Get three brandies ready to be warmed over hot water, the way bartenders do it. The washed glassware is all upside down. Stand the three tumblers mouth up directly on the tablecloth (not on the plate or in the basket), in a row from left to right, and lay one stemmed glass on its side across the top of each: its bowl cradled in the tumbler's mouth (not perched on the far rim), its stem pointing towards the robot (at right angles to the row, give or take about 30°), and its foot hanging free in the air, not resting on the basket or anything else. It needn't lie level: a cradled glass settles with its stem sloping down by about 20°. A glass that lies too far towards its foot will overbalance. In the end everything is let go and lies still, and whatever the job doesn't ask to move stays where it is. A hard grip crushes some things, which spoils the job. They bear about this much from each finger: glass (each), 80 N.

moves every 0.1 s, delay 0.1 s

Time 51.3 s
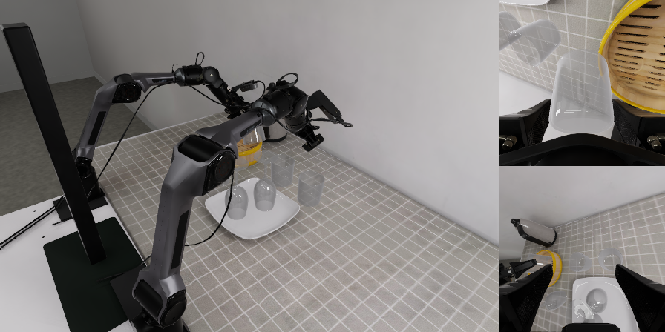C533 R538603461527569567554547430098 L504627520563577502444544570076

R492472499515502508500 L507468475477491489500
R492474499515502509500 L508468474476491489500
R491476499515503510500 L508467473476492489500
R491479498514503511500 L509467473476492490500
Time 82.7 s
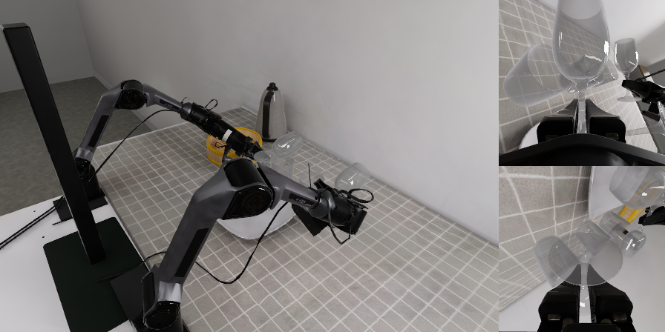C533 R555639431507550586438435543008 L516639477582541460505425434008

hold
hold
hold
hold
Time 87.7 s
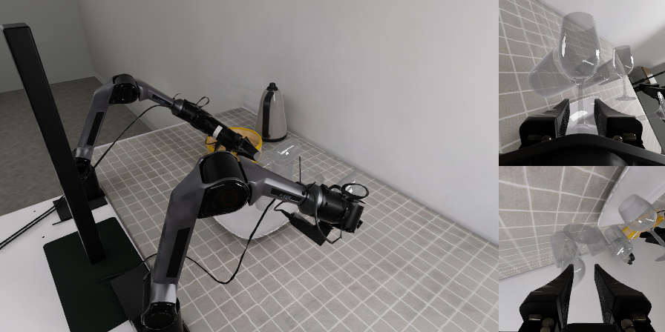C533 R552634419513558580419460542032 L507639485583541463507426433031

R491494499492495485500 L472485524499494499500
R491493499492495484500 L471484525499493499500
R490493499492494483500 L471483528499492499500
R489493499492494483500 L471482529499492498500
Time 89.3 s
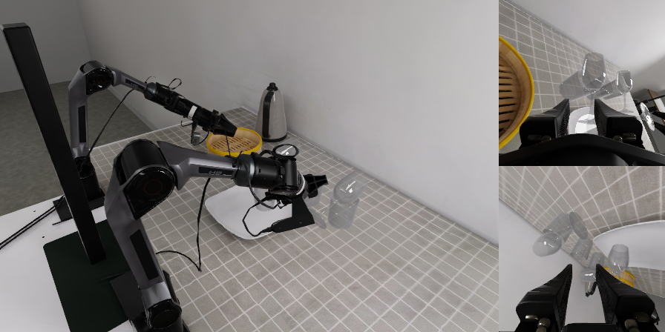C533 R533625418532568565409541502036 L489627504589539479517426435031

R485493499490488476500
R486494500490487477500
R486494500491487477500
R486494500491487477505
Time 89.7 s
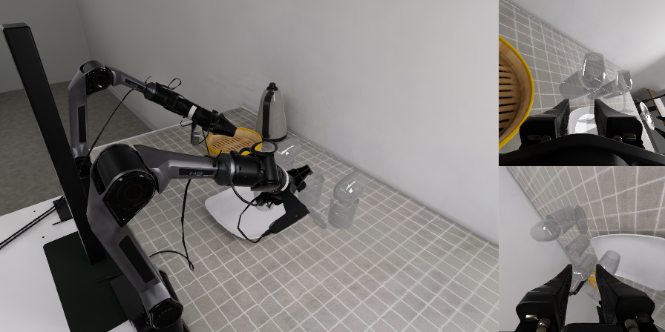C533 R527624418538567564421559484036 L489627504589539479517426435031

R487494501491487476500
R487494501491486476500
R488494501491486476500
R488494502492486476500
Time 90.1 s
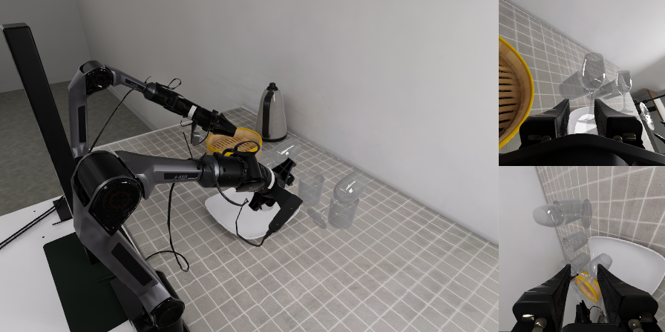C533 R521623419542565564440572466040 L489627504590539479517426435031

R488494503492486476500
R488494503492486476500
R489494504492486476500
R489494504492486476500
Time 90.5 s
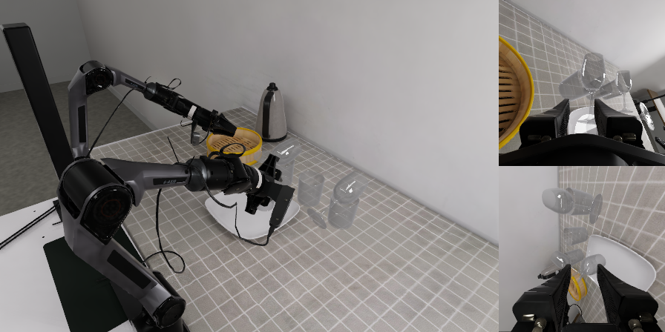C533 R516623420545562565463579451040 L489627504590539479517426435031

R490494505493485476500
R490494506493485475500
R490494507493485475500
R491494507494486476500
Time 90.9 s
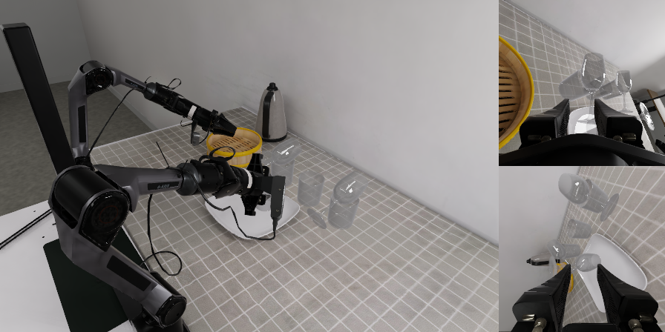C533 R512623422546558567491579439040 L489627504590539479517426435031

R491495508493486476500
R492495509493486476500
R492495510494485475500
R493495511494485475500
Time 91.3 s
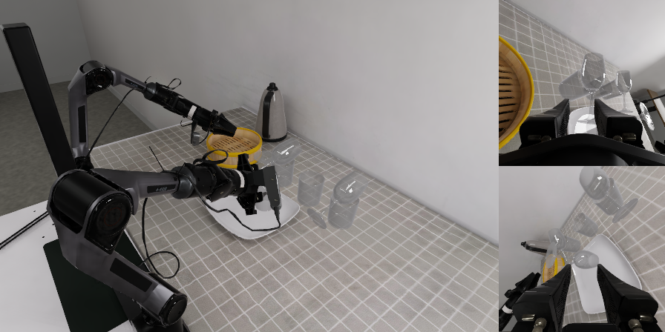C533 R509623425547554570518572433040 L489627504590539479517426435031

R494496511494485475500
R495498513493486476500
R496500515493486476500
R496501516493486476500
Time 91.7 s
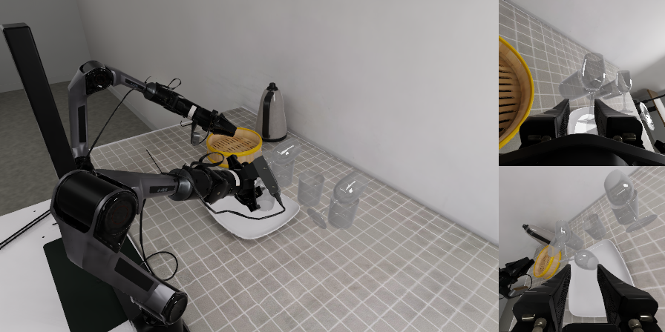C533 R507623428547549573544559432040 L489627504590539479517426435031

R497501517493486476500
R499501518493486475500
R500501519493486475500
R501501521493486475500
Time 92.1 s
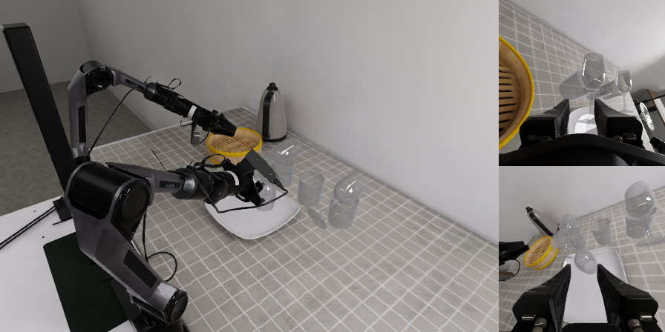C533 R506625433546546576566540436040 L489627504590539479517426435031

R502500522494486476500
R501497518497490482500
R502494517499491484500
R503493516500493486500
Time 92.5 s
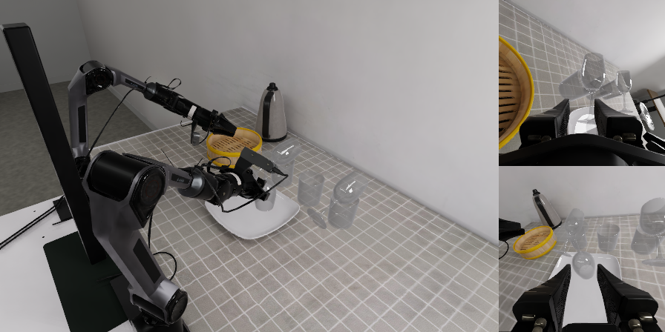C533 R507628438545544578580520443040 L489627504590539479517426435031

R503493515500493487500
R503493514500494488500
R502493512501495489500
R502493512501495490500
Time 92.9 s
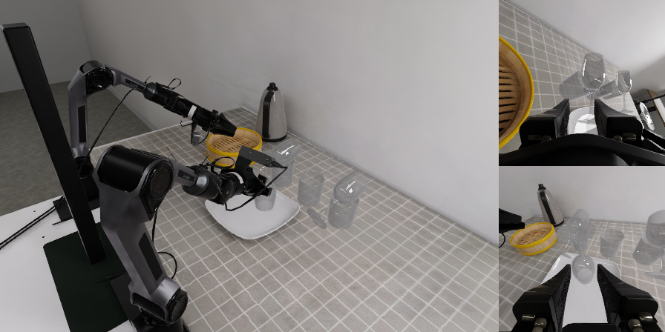C533 R508629442544543579585510447040 L489627504590539479517426435031

R502493512501495490500
R502493512501495490500
R501492509502496492500
R500491507503497494500
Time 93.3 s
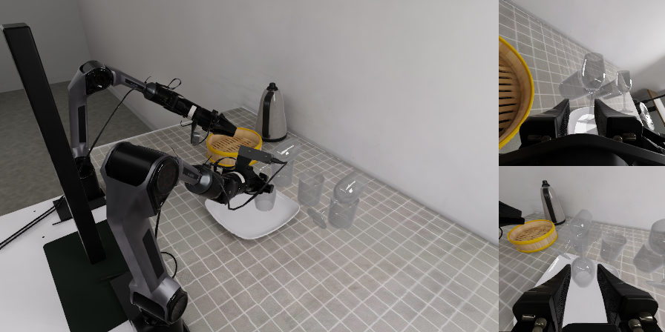C533 R508630444544542580587503451040 L489627504590539479517426435031

R500491505503498496500
R500491505503499496500
R500491504504499497500
R500491504504499497500
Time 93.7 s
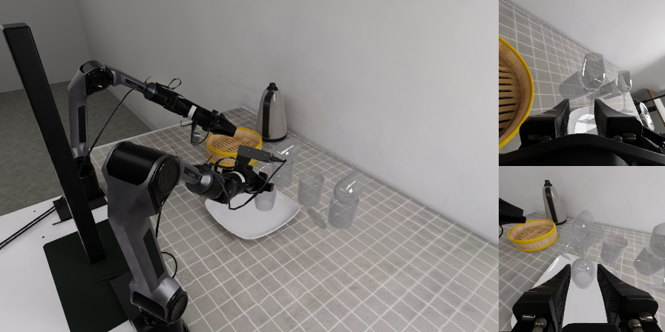C533 R508629445543541580588501452040 L489627504590539479517426435031

R500493503503499498500
R499496502
R499498501
hold
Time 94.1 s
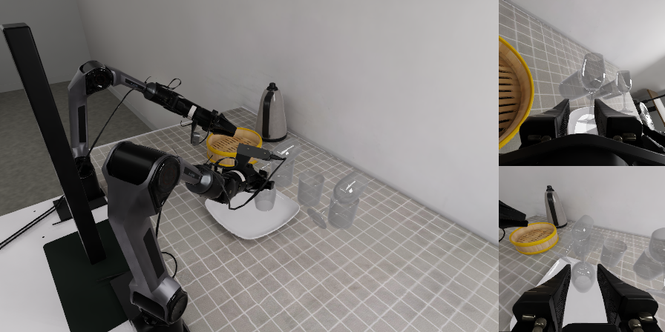C533 R508628445544538582588500453040 L489627504590539479517426435031

hold
R503502506
R506504511
R508506516500500500495
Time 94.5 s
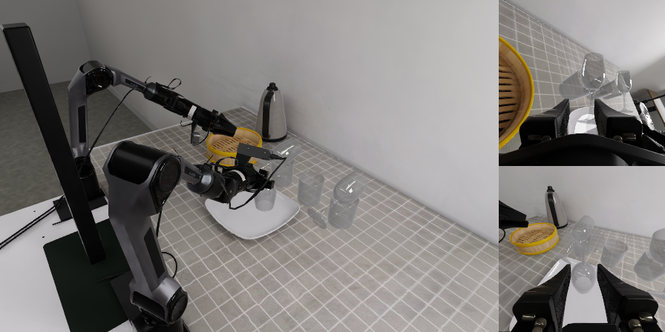C533 R509628446543537582588500453040 L489627504590539479517426435031

R509507517500500500495
R508507516500501500495
R507506513
R506505510
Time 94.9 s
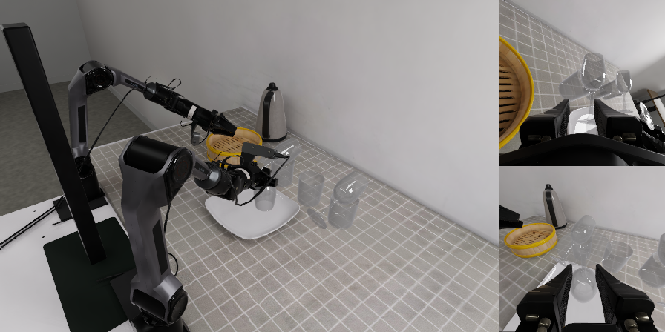C533 R512630452544537582588500453035 L489627504590539479517426435031

R505504509
R505503508
R504503507
R504503507
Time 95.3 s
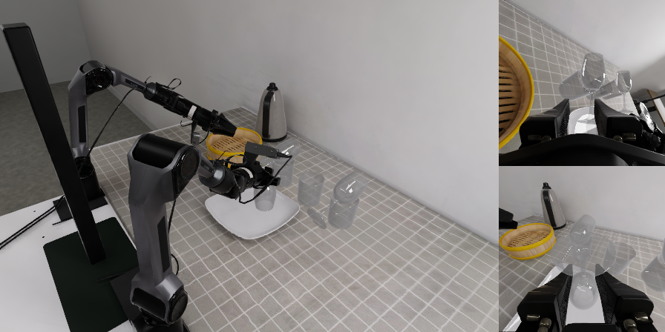C533 R513632455544537582588500452034 L489627504590539479517426435031

R503503505
R502502503500500500495
R502501502500500500495
R501500501500500500490
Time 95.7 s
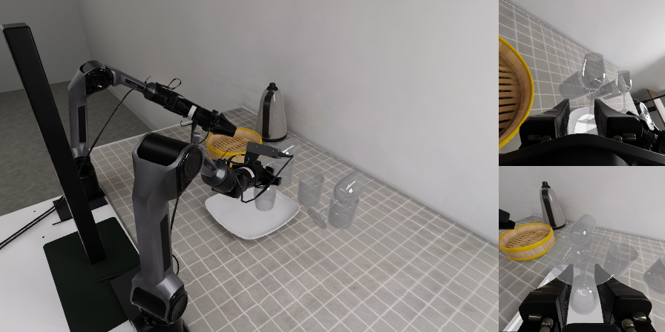C533 R514633457544537582588500452031 L489627504590539479517426435031

R501500500500500500490
R500501500500500500490
R500501500500500500490
R500501500500500500491
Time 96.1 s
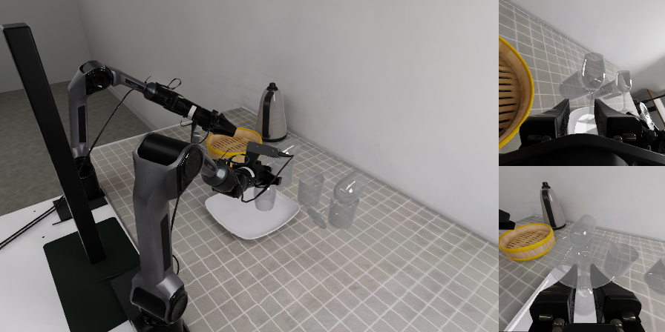C533 R514633457544537582588501453017 L489627504590539479517426435031

R500501500500500500493
R500500500500500500494
R500500499500500500495
R500500500500500500495
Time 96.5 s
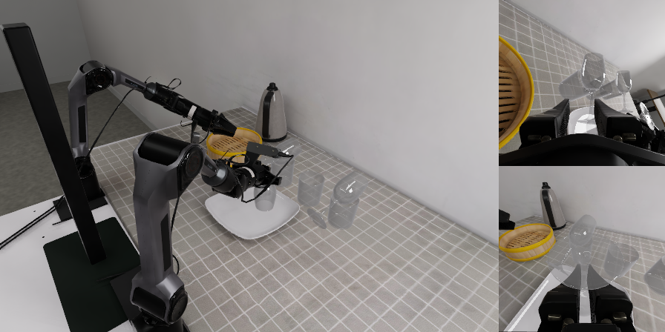C533 R514633457544537582588501453008 L489627504590539479517426435031

R500494500499500500495
R500488500499500499505
R500483497496498495500
R499478494494496491500
R499479492490493486500
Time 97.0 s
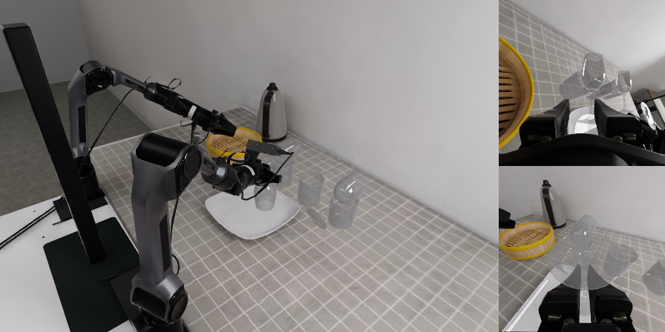C533 R514631457543539581589497454008 L489627504590539479517426435031

R499483491488491482500
R501487490486490480500
R502489490485490480500
R503489491485490480500
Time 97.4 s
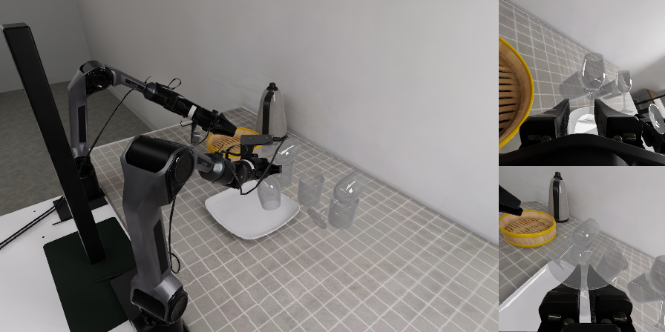C533 R513627454542542580591476465008 L489627504590539479517426435031

R504490491485490480500
R505490492485490480500
R505491492485490480500
R506491493485491480500
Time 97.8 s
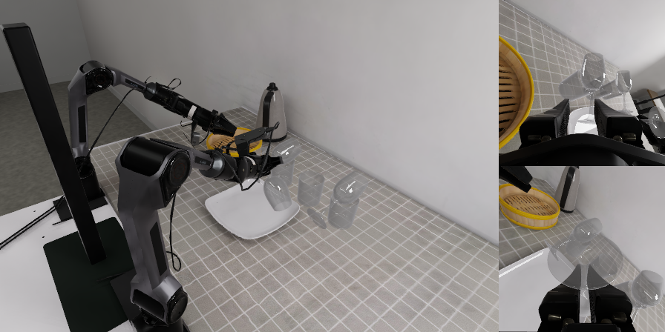C533 R514626452541548578587453483008 L489627504590539479517426435031

R506491493485491480500
R507491493485490480500
R507492493485490480500
R508493494485490481500
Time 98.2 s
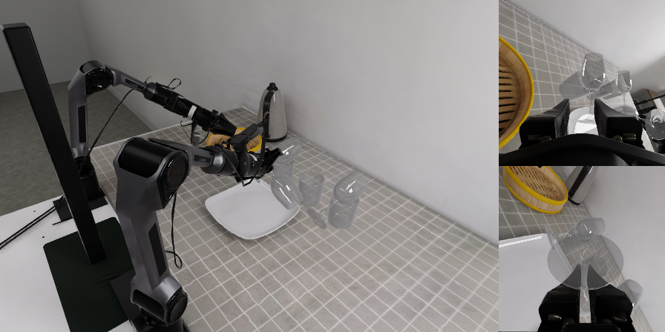C533 R515626451542553574574433505008 L489627504590539479517426435031

R509493494484490481500
R510494495484490482500
R510496495483490482500
R510498496483490483500
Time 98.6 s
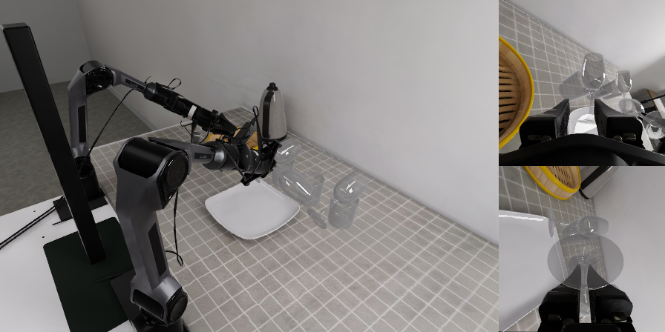C533 R517624450544556571559423524008 L489627504590539479517426435031

R510501497483491484500
R510503497482490484500
R510504498481490484500
R510504499481489484500
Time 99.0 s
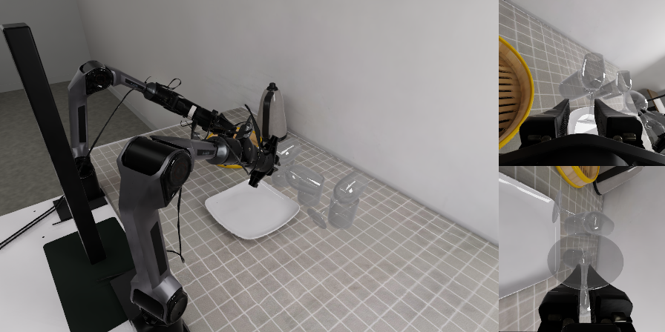C533 R520625450546560565541420544008 L489627504590539479517426435031

R510504499481489484500
R510505499481489485500
R510506500480489485500
R509506501480489485500
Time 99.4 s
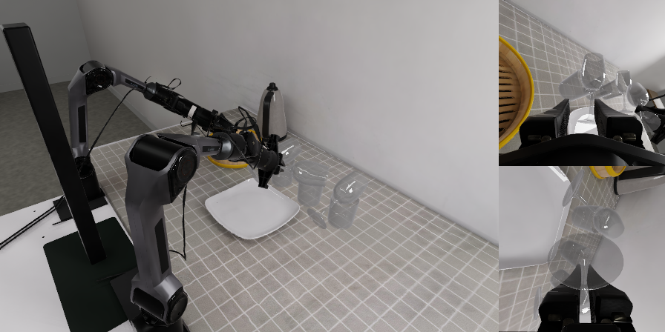C533 R524627450549565559521426564008 L489627504590539479517426435031

R509506501480488486500
R510507501480488486500
R510508501480488486500
R510509502479489487500
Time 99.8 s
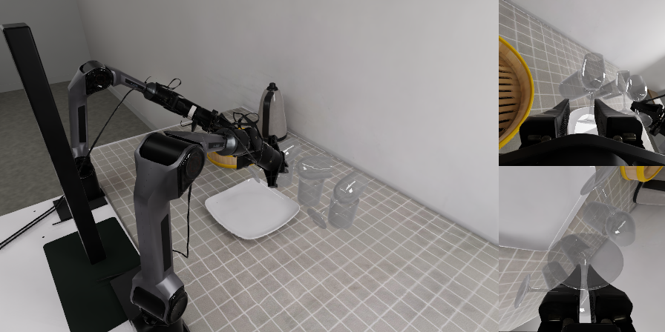C533 R527629451551569552500440580008 L489627504590539479517426435031

R510508502479489487500
R510509503479489487500
R510509503479488487500
R511510503479488488500
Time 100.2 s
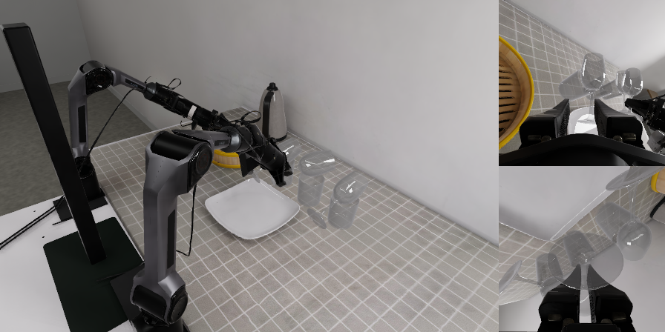C533 R530633454554572544481459589008 L489627504590539479517426435031

R511510502480489489500
R508507500484493492500
R506505500487494493500
R505504500488495494500
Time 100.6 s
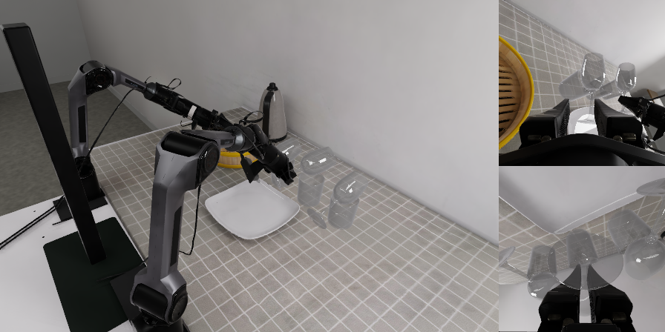C533 R533637455557574536467481592008 L489627504590539479517426435031

R505504500489495494500
R506504500489495494500
R506504499489495494500
R506503500489496495500
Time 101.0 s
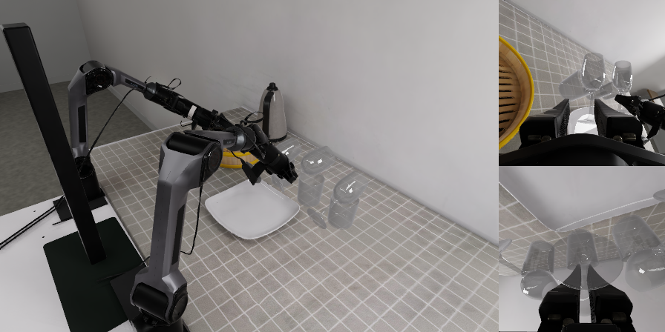C533 R534639457559574533461490591008 L489627504590539479517426435031

R504501498492497496500
R502499497495499498500
R501498496497500499500
R501498496
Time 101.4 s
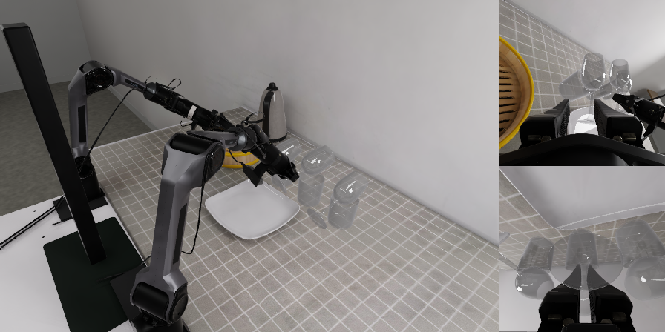C533 R535640457560574531457497590008 L489627504590539479517426435031

R500498496
R501498496
R500498497
R500498498
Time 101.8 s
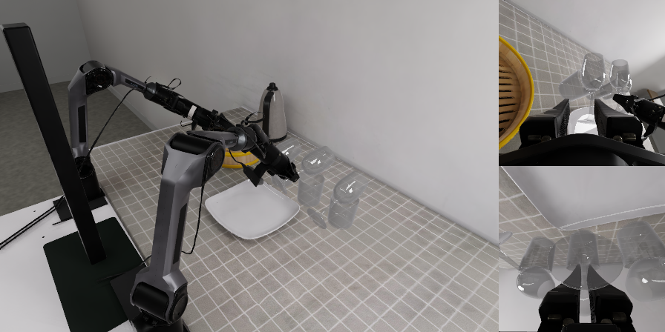C533 R535640457560575529457499590008 L489627504590539479517426435031

R500498499
hold
R500498500
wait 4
R500502500
R500506500
R500510501
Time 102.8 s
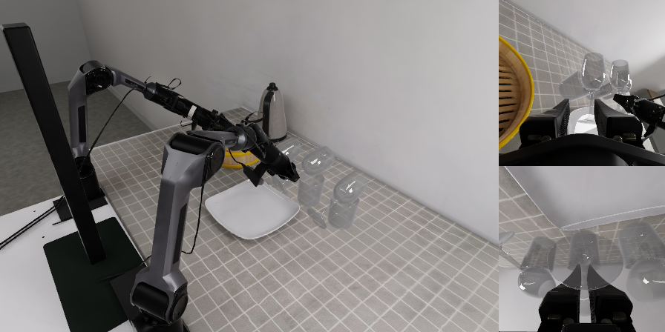C533 R535640456560575529457500590008 L489627504590539479517426435031

R500513501
R499516501
R498518501
R498518501
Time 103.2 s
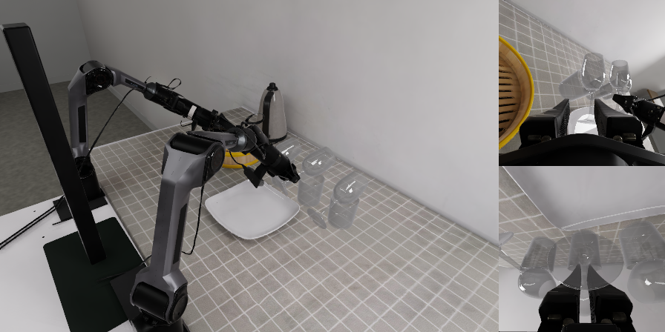C533 R536641456561574529458500591008 L489627504590539479517426435031

R498517501
R498517501
R498516501
R498513501
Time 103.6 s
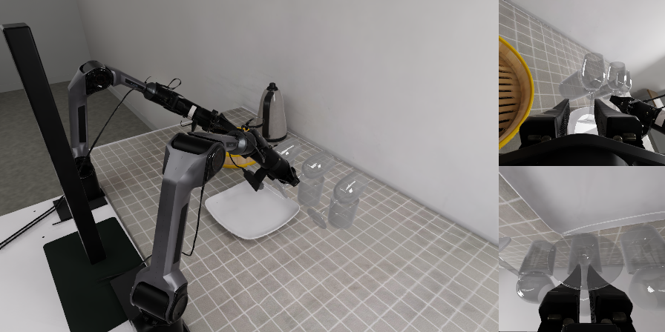C533 R536644456561574529458500591008 L489627504590539479517426435031

R498511501
R498510501
R498509501
R498509501
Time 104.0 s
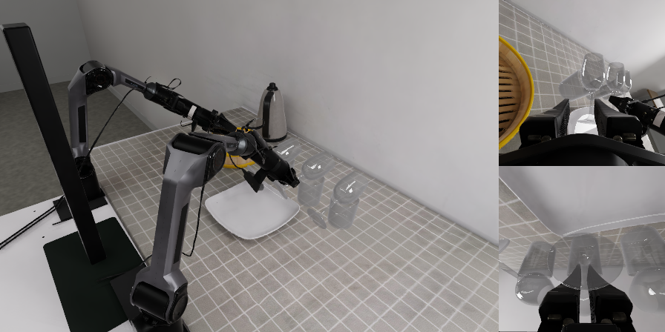C533 R536645456561574529458500591008 L489627504590539479517426435031

R498508501
R499505500
R499502500
hold
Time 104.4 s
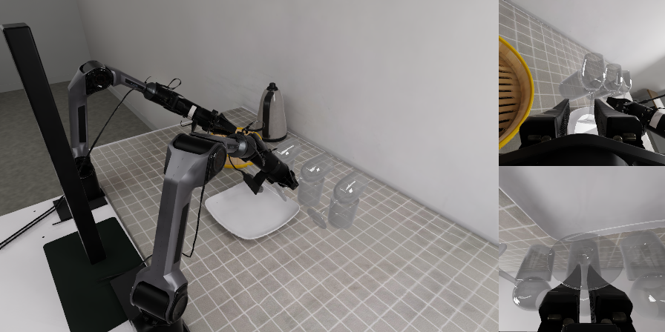C533 R535647456560575529457500590008 L489627504590539479517426435031

hold
hold
R500500500500500500525
R500500500500500500525
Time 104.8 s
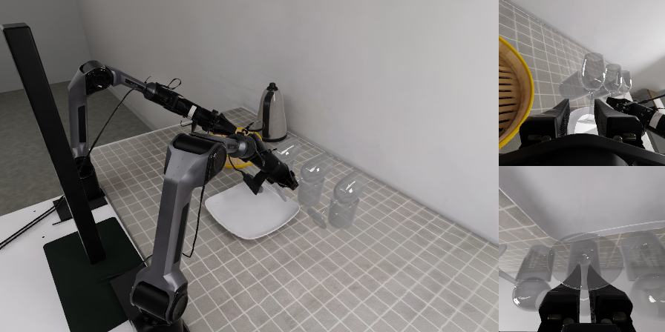C533 R535647456560575529457500590012 L489627504590539479517426435031

R500500500500500500515
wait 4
R498495499
R495491498
R490481495
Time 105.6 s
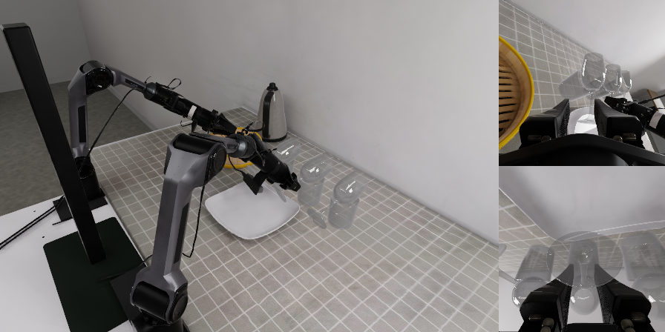C533 R535647457560574529457500590031 L489627504590539479517426435031

R486472491
R485465489
R486463488
R491467490
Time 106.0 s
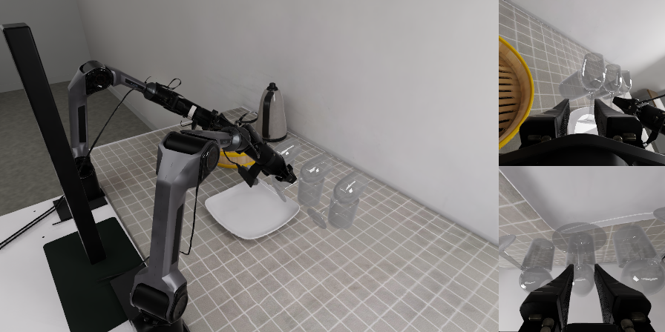C533 R531638456560574531456499590031 L489627504590539479517426435031

R495471494
R498481496
R499489497
R499494498
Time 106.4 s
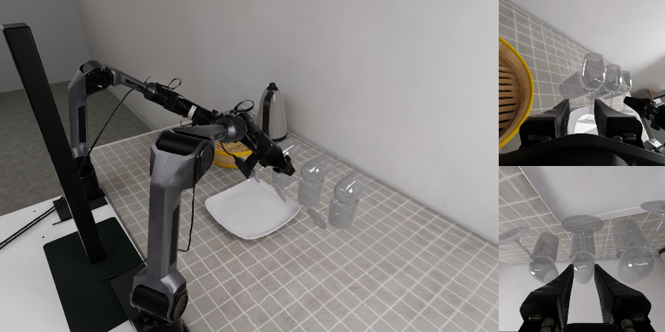C533 R529631454560574529457499590031 L489627504590539479517426435031

R499495498
R499495498
R499495498
R500495499
R500497499
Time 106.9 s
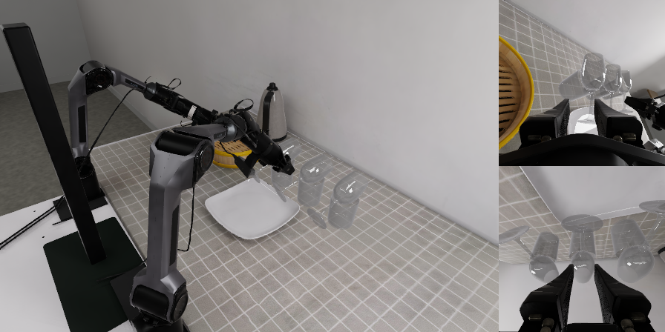C533 R529630454560574530457499590031 L489627504590539479517426435031

hold
hold
hold
hold
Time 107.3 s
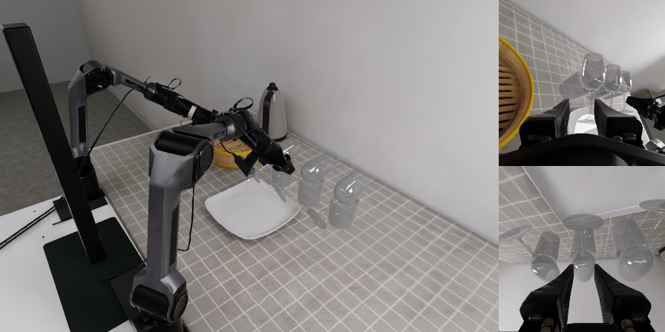C533 R529629454560574529457500590031 L489627504590539479517426435031

hold
hold
hold
hold
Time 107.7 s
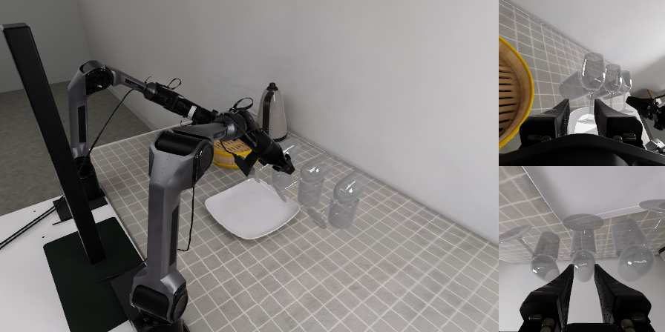C533 R529629454560574529457500590031 L489627504590539479517426435031

hold
hold
hold
hold
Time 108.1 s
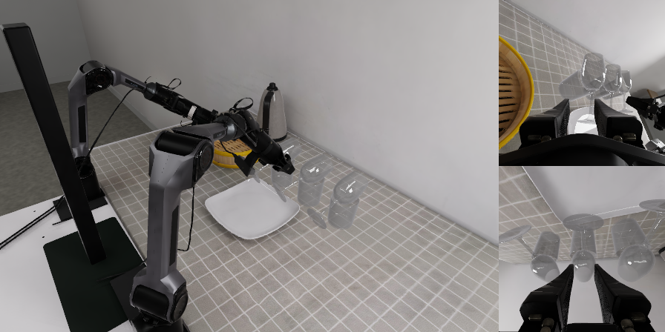C533 R529629454560574529457500590031 L489627504590539479517426435031

hold
hold
hold
hold
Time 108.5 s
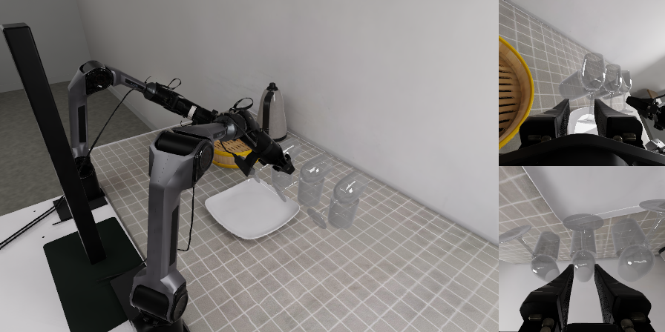C533 R529629454560574529457500590031 L489627504590539479517426435031

done
